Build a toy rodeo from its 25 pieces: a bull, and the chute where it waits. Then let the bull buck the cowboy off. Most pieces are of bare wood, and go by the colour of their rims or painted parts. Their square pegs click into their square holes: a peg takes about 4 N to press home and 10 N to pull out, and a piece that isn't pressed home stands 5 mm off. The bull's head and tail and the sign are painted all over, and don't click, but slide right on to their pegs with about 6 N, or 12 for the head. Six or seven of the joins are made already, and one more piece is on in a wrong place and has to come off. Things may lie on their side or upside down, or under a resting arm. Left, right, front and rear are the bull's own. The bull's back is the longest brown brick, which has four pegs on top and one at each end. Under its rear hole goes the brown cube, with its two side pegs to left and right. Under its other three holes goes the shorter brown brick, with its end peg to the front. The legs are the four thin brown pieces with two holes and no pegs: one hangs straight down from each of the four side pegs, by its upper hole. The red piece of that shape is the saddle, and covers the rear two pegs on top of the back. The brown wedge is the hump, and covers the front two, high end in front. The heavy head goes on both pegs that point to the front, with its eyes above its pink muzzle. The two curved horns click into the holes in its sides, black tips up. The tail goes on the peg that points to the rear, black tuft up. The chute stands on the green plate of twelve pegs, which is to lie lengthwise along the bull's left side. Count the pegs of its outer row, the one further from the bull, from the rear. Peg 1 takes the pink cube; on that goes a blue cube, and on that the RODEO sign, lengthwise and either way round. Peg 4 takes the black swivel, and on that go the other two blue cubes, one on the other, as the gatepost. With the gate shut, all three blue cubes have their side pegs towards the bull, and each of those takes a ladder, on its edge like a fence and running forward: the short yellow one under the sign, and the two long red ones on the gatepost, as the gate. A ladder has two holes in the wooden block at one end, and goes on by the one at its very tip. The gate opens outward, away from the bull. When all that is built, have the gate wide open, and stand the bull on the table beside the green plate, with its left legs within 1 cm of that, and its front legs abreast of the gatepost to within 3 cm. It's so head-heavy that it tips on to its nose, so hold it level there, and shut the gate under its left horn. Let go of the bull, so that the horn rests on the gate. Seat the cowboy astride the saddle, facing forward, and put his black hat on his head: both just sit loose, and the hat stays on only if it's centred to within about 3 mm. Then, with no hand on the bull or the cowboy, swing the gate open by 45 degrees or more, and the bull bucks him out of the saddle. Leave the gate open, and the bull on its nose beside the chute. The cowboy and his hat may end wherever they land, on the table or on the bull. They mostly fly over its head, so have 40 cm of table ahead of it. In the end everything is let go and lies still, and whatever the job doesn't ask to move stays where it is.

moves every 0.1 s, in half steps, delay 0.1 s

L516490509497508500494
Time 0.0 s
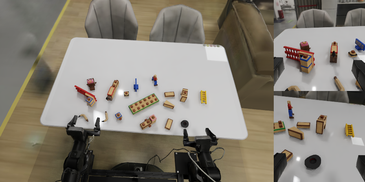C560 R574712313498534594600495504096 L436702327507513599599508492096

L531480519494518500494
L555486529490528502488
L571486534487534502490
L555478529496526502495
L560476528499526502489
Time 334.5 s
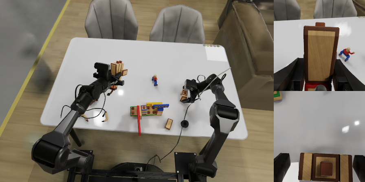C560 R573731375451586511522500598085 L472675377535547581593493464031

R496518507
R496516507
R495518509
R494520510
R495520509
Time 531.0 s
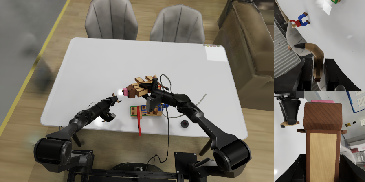C560 R504680355421532552501415553031 L470709357557544569436576504013

L566442451538546499490
L566442448538546499490
L564442444538544496490
L561442442538544496490
L558442436538544493490
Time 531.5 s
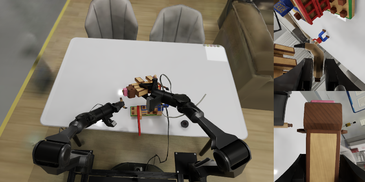C560 R504680355421532552501415553031 L481706348573537557436568537013

L555442436536544492490
L553442432536544492490
L549442431535544490490
L542434441532540488490
L536424455527536487490
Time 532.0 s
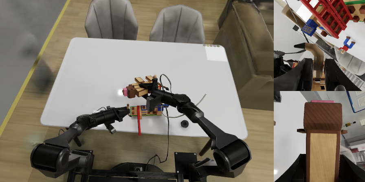C560 R504680355421532552501415553031 L489701336586531540449555567013

L527420481520524486490
L520420501513514485490
L514426512506506484490
L510432513503502484490
L508438512503502484490
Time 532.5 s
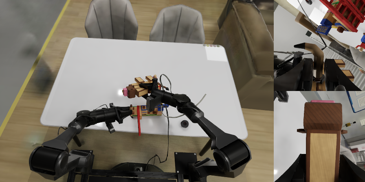C560 R504680355421532552501415553031 L492695333591529531459548578013

L506440511503500484490
L506442511503500484490
L506442511503500484490
L506442511503500484490
L506446508503500484490
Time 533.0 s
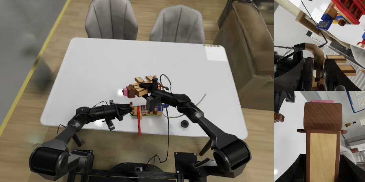C560 R504680355421532552501415553031 L493691335591529530459547578013

L506452505502500483490
L507456504500500484490
L506456502503500484490
L506458502503498484490
L506458502503498484490
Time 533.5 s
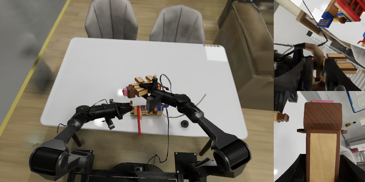C560 R504679355421532552501415553031 L493690336591528530460548578013

L505464504502498486490
L505474504501500490490
L503484503
L500494503
L499500502
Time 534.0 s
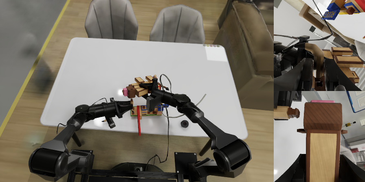C560 R504679355421532552501415553031 L494685336593522530463549579013

hold
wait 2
L502502501500500497490
L505502504
L505502504
L503506503
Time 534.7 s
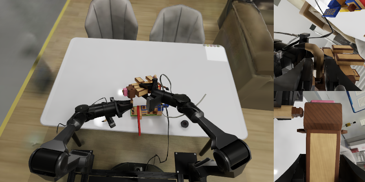C560 R504679355421532552501415553031 L493684337593520531463549579013

L500504506
L501502508499500502490
L502502507
L505502504
L505502504
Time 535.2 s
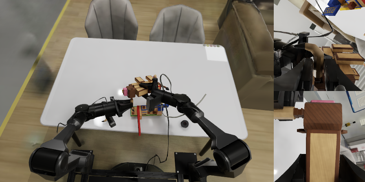C560 R504679355421532552501415553031 L494683337593520531463549579013

L505500504
L500500503
R500504500 L499500502
R500504500 L497502503
R500504500 L495502503
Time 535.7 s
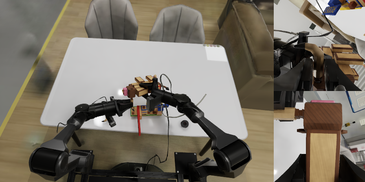C560 R504679355421532552501415553031 L494683338593520531463550578013

R500504500 L496504505
L500506506
L505506507
L509506505
L509504502
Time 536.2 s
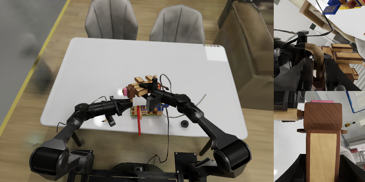C560 R503679355421532552501415553031 L493683338593520531463550578013

L508502499
L505502497
L501500496
L497500497
L494500500
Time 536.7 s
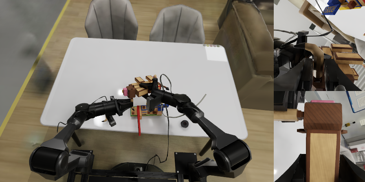C560 R504679355421532552501415553031 L494683338593520531463551578013

L496502502
L499502502
L502502501
L504502501
L504502501
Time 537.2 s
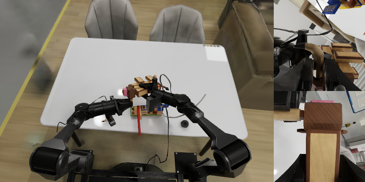C560 R503679355421532552500415553031 L493683338593520531463551578013

L502502501
hold
hold
hold
hold
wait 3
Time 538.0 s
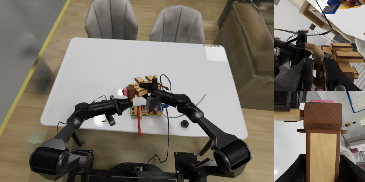C560 R503679355421532552500415553031 L493683339593521531463550578013

hold
R498504499 L500496503500498500490
R498508496500498497490 L499490504501496498490
R497522492501496493490 L498476511504494495490
R496540486499492489490 L498462517507492492490
R493558478499488483490 L496446523509490492490
R489574470497482479490 L492434528512488492490
R488570471499484480490 L492438522509490489490
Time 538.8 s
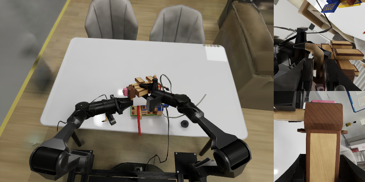C560 R504680355421532552501416554031 L494682340592521532462550578013

R488566471499484480490 L492440519506492487490
R488566471499482480490 L494440519508490481490
R486566470499482480490 L494438519511490478490
R486566470499482480490 L493440520517490477490
R488564471500482479490 L493442520520490477490
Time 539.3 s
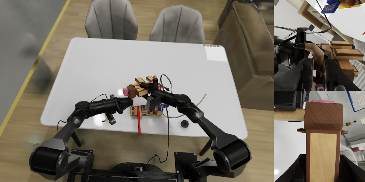C560 R504680355421533552501416555031 L494682340592522532462551577013

R489560472500484482490 L492440522520492483490
R488556474502484483490 L490436523519494487490
R488556474502484483490 L490434523513494490490
R488556474500486484490 L489432522509492492490
R492532482501490490490 L493450515505494491490
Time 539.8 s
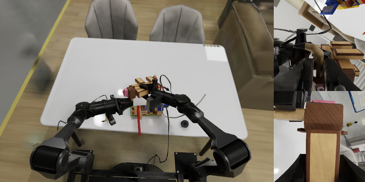C560 R504681355421534551499416554031 L494683339593522531462549579013

R494514489501494496490 L495464509505494491490
R495500493501498498490 L496474505507494492490
R497492497503500500490 L499480502505496494490
R497488500503500503490 L499484502505496494490
R499484502 L498490499504496495490
R499478504503502505490 L498494496503498497490
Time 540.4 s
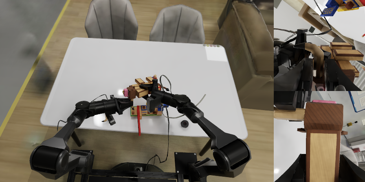C560 R504681355421534551499416554031 L494683339592523530462550578013

R499478504503502505490 L498494496
R500474506503504505490 L498498496505496497490
R499468507503504508490 L498502493507494498490
R499470507502504507490 L497500495506498500490
R501470508502504507490 L494500498506502502490
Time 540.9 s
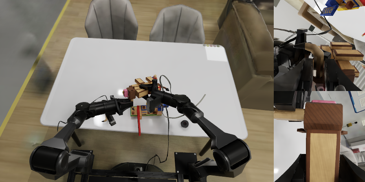C560 R504681354421534551499416553031 L494684339592522532461549578013

R500476506502504507490 L496494499503502500490
R500482506502502504490 L498488499500500497490
R500482506 L501488498
R500480506 L501488498
R500480506502504504490 L499488502
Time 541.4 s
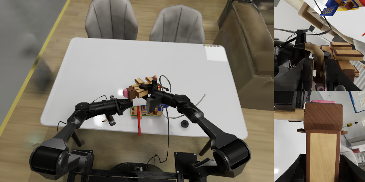C560 R504681354421534551499416554031 L494684339592523531462550578013

R500480506502504504490 L499488502
R500480506502504504490 L499488502
R500480506 L499488502
R502482504 L498490499
R502484504 L498492499
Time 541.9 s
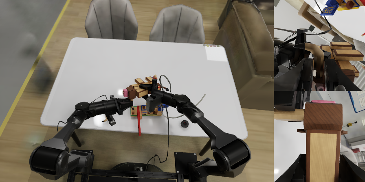C560 R504681355421533551499416554031 L494683339592522531462550578013

R502488504 L498494499
R503490503
R503492503
R503494503
R503496503
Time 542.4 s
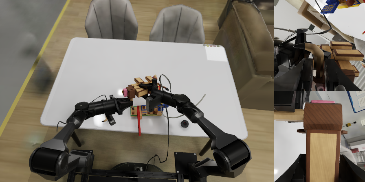C560 R503680355421533552500415553031 L493682339592522532462549578013

R503496503
R503498503
R503498503
R503498503
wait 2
L501502498500500500517
L501502498500500500517
L500504500500500500514
L500504500
L500504500
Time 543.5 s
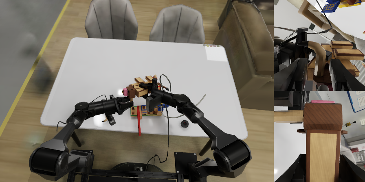C560 R503680355421532552500415553031 L493681339593521532462549578029

L500504500
L500504500
L483498496
L467494490
L449490485499498502500
L442490482497496503500
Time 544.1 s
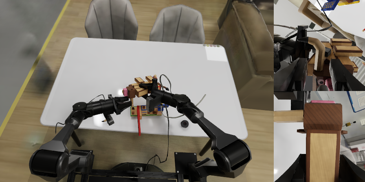C560 R503680355421532552500415553031 L490680339592520533462549579029

L431494488499482507500
L422496496501470508500
L422490496502460504500
L427482493501456498500
L442488516500454497500
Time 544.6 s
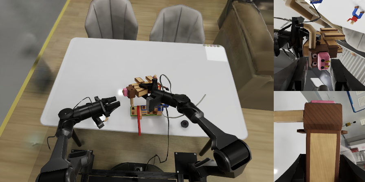C560 R503680355421532552500415553031 L476675336585520548448544573029

L452500540498454496500
L454512569494450495505
L450516586491446492505
L451530590485444493500
L451542587480446496500
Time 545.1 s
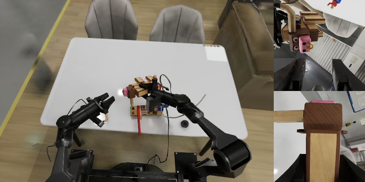C560 R503680355421532552500415553031 L468673343569517571431544557033

L456562576473448501500
L461578567466452505500
L467592551464456511500
L472600536462462517500
L476600519460468521500
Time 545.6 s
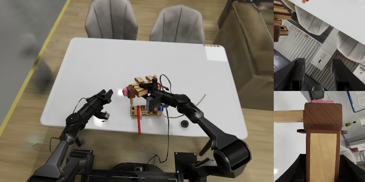C560 R503680355421532552500415553031 L463685355545530584418552525033

L479602506461472524500
L481598492462476528500
L480594483463480531500
L478592473462482536500
L477590465462488538500
